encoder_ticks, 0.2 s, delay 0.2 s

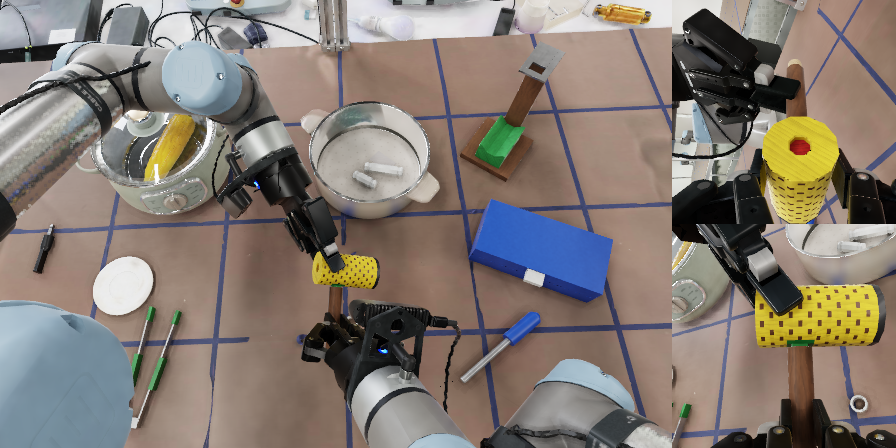R joints 132 -97 142 -177 -101 -314, 296 10 196, 59 31 -75, -1 -92 -39, 17. L joints -100 -119 -83 -128 55 240, 377 16 210, -80 -44 -40, 25 37 -89, 46. Camera 174 -15 800, 41 3 -91, -2 -100 -5
3549,949,3665,29,902,-1525,17,910,690,1107,594,2678,4778,46

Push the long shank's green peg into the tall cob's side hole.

3544,952,3663,26,904,-1529,0,910,690,1107,595,2678,4778,12
